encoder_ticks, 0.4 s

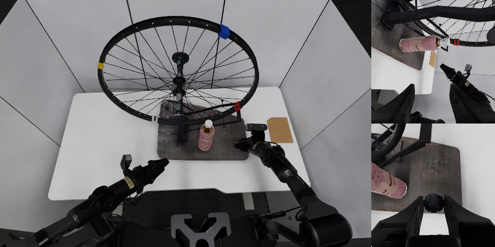R joints 10 72 -39 2 25 10, 313 -253 182, 61 13 -78, 2 -99 -15, 28. L joints -50 48 -25 -19 3 -60, 190 84 269, 58 -73 -37, 12 -37 92, 47. Camera -81 11 1035, 50 -2 -87, -4 -100 0
2160,2867,1599,2066,2329,2157,28,1475,2589,1759,1830,2087,1363,47

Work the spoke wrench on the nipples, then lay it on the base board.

2416,2708,1766,2091,2054,2180,0,1278,2824,1739,1741,1736,1092,46
